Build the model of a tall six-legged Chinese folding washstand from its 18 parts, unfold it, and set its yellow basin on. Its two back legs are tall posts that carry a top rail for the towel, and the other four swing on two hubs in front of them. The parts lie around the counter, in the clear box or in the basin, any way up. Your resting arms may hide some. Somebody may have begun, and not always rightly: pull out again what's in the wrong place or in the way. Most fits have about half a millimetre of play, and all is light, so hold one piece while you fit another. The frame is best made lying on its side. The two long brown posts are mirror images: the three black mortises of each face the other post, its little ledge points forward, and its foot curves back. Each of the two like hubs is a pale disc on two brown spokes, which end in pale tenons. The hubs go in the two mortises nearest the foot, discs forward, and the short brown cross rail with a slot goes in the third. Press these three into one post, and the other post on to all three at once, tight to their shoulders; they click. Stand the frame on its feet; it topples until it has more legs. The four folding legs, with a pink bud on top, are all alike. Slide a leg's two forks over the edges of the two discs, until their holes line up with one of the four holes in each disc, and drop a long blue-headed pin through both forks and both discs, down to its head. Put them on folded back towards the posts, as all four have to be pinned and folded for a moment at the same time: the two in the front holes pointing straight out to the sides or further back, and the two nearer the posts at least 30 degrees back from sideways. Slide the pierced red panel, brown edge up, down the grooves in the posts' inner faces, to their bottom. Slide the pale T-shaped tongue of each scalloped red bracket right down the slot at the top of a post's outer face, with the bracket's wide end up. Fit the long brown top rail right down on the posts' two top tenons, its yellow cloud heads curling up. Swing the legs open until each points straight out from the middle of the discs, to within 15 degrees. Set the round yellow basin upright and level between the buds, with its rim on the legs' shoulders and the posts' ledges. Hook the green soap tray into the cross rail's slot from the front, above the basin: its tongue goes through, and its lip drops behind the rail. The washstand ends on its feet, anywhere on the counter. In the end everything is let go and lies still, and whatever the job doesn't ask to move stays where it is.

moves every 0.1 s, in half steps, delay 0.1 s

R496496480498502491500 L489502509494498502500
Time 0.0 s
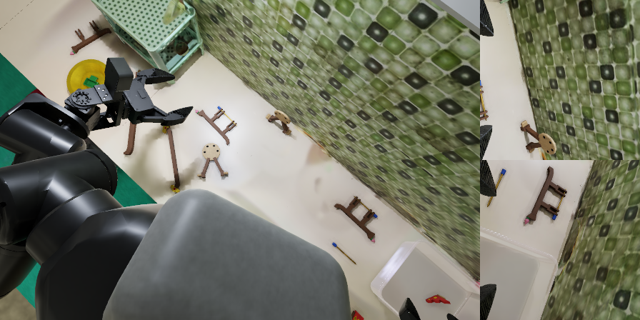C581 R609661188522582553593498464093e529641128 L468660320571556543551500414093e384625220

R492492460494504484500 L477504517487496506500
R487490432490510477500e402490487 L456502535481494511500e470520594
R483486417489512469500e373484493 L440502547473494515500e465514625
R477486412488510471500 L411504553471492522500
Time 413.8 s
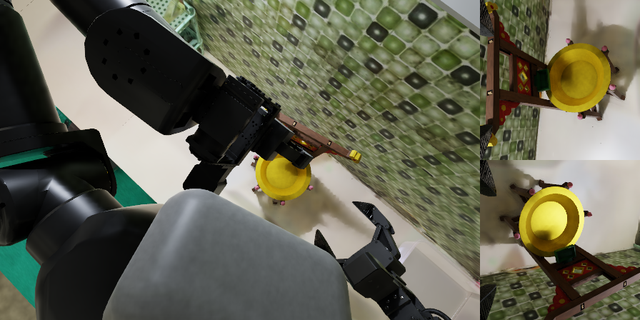C581 R552646241482577562572467562093e574579119 L524627279540591512431521570092e429559323

done
